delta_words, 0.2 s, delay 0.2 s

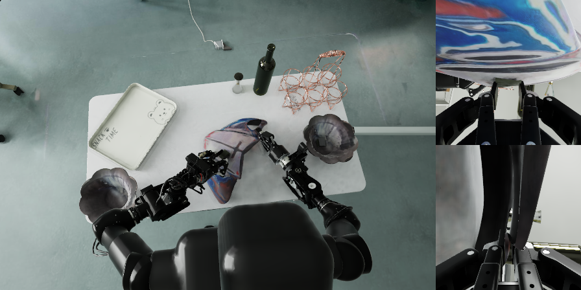R 165 1101 419, -53 20 82, -7 -98 19, 10. L 12 1059 302, 61 47 63, -76 14 63, 33. Camera 1166, -1 95 31, 100 1 0

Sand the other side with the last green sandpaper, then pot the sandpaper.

R right 1 down 9 near 4 tipnear 1 tipright 1 close 10 L left 21 down 6 away 12 tipnear 1 ccw 2 tipright 2 close 33
